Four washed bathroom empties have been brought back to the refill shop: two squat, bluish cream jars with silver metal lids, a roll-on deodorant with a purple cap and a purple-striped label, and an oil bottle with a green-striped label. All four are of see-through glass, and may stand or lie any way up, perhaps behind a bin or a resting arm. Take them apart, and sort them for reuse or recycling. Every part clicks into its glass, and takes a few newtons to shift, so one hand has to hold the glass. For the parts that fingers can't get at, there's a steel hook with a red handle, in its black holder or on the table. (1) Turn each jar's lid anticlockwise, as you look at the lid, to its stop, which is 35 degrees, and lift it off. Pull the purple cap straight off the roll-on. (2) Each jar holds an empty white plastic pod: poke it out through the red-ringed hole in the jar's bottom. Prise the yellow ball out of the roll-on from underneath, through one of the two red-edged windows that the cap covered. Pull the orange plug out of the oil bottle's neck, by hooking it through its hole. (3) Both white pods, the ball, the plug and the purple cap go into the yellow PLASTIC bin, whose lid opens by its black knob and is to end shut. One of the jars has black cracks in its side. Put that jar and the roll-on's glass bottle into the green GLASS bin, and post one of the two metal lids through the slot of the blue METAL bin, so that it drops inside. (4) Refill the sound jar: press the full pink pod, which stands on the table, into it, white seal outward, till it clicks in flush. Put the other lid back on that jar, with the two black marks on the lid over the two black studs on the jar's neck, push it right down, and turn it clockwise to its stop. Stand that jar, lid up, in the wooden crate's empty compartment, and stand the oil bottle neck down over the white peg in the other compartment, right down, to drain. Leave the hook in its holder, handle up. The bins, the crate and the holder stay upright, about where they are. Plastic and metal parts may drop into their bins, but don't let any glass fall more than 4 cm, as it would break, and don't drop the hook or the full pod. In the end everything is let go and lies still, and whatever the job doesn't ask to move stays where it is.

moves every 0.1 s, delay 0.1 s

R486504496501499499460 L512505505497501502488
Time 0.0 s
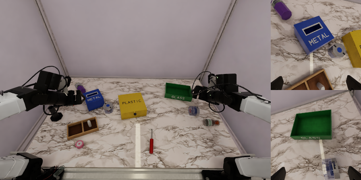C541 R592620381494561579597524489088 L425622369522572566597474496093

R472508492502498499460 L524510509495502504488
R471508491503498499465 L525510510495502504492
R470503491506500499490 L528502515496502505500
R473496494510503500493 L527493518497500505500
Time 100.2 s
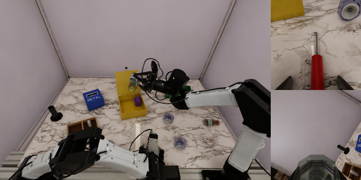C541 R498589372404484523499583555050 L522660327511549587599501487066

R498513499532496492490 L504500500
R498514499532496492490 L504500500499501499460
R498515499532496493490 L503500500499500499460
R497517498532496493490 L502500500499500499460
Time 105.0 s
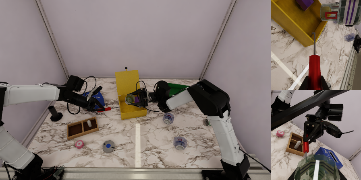C541 R492624372402496480486445582050 L460634366583556501547431445018

L494484509495517483490
L498485504495516483490
L502484502495516484490
L503484500496513486490
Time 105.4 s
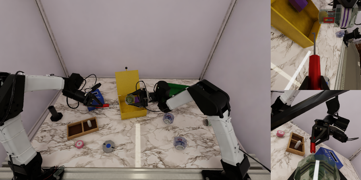C541 R492624372402496480486445582050 L457634371587547488533424444018

L506483498496511487490
L510483496496509487490
L512483497496508488490
L513485499496507488490
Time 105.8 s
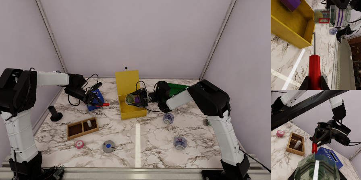C541 R492624372402496481486445582050 L458633372589542481525421444018

L514485499496506489490
L513485497497505490490
L511485495497503492490
L509485496498502493490
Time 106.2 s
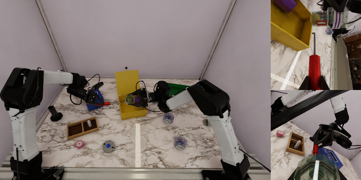C541 R492624372402496481486445582050 L458633372590537477520419445018

L509485497499502493490
L509486498499502494490
L509486498499501494490
L507489498499501495490
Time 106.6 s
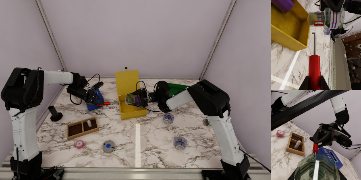C541 R492624372402496481486445582050 L459631372591535476517418445018

L506493497499501496490
L504496498
L502498500
hold
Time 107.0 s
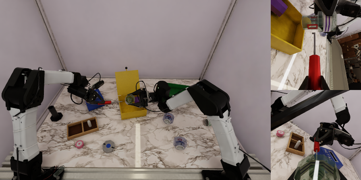C541 R492624372402496481486445582050 L461629371592531475514417446018

hold
L499502501
L499502501
L499502500
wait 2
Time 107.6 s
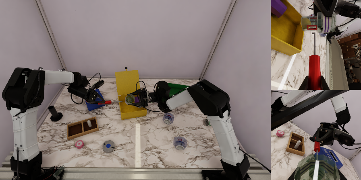C541 R492624372402496481486445582050 L461629372592531475513417446018

hold
L502501501499500502490
L505502503
L507502504498499503490
L507502504499499503490
L508503503
L508502503500500502490
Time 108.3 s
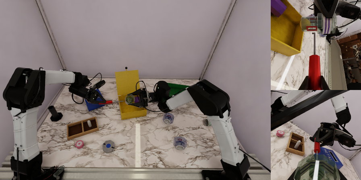C541 R492624372402496481486445582050 L463629372592531475514416448018

L508502502
L506502501
L504502502
L502501503
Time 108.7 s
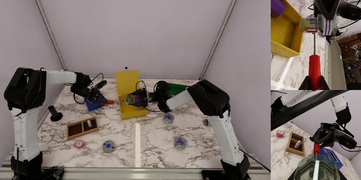C541 R492624372402496481486445582050 L464629372591531474514416448018

L501501502
L501501502
L501501502
L501501502
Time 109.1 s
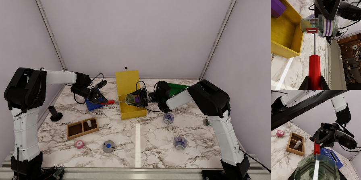C541 R492624372402496481486445582050 L464629372591531474514416448018

hold
hold
hold
hold
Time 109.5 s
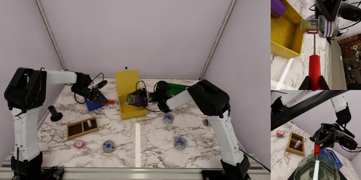C541 R492624372402496481486445582050 L465630372591532475515416448018

hold
hold
hold
hold
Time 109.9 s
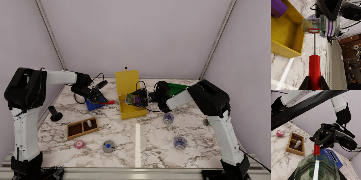C541 R492624372402496481486445582050 L465630372591533475516416448018

R497500499
R494500498
R492500498
R491500498
R489499498
R488498498
R487496497
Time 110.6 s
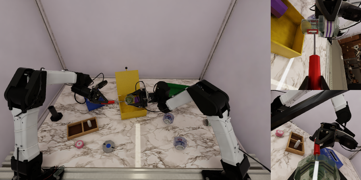C541 R491625372402496481486446583050 L465630373591533475516416448018

R487495498
R489494500
R490494500
R491495500
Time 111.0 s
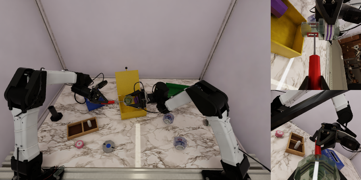C541 R489625371402496482487446583050 L465630373591533475516416448018

R492495500
R493495501
R494495500
R496497500
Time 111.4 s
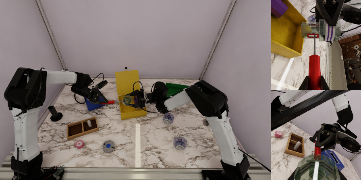C541 R488624371402496481486445582050 L465630373591533475516416448018

R499499501
hold
hold
hold
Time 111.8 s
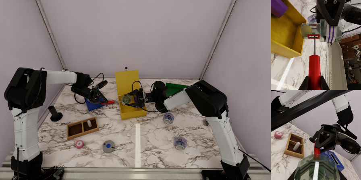C541 R487624371402496481486445583050 L465630373591533475516416448018

L504500504498498503490
L508501508497496505490
L509497504494493510490
L508494500493490514490
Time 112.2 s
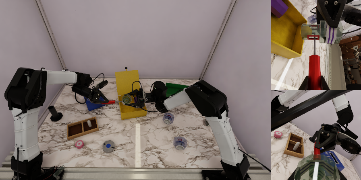C541 R487625371402497482486446583050 L467630373591534475518415451018

R501497499 L505491496492487517490
R501498499 L502492493490485518490
L502496494489483517490
L503498494488483516490
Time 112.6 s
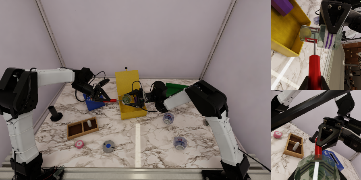C541 R487624371402496481487445582050 L468625371586547482536417458018

L505499495488482516490
L506499496488482516490
L507500496489481516490
L508501497490481515490
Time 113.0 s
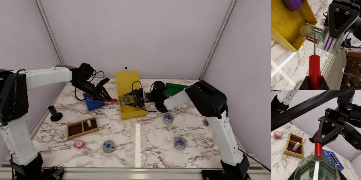C541 R487624371402496481486445582050 L470622369580559490556421473018

L511500498493484513490
L514499499495488510490
L513500501499495504490
L510500503502500499490
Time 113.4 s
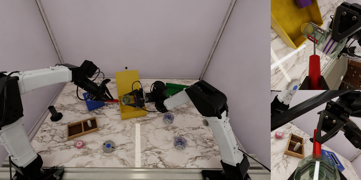C541 R487624371402496480485445582050 L473622368574567495565426482018

L503501502505507493490
L499501502507512489490
L495503501509515484490
L493504498508518481490
